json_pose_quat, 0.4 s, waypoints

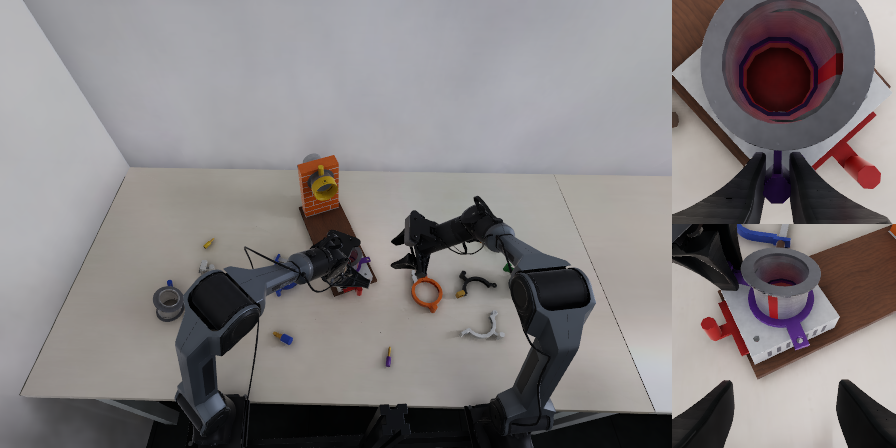R 362 -96 113, 6 69 -72, 100 -9 1, 60. L 316 43 60, 28 -11 -95, -35 -94 0, 13. Camera -117 41 929, 57 2 -82, 3 -100 0
{"right": {"position": [0.362, -0.096, 0.113], "rotation": [0.251, -0.682, -0.628, -0.279], "gripper": 0.060}, "left": {"position": [0.316, 0.043, 0.060], "rotation": [0.027, 0.972, -0.176, 0.151], "gripper": 0.013}}

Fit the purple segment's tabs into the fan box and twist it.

{"right": {"position": [0.363, -0.096, 0.113], "rotation": [0.249, -0.683, -0.628, -0.277]}, "left": {"position": [0.328, 0.057, 0.063], "rotation": [0.052, 0.930, -0.328, 0.158], "gripper": 0.000}}
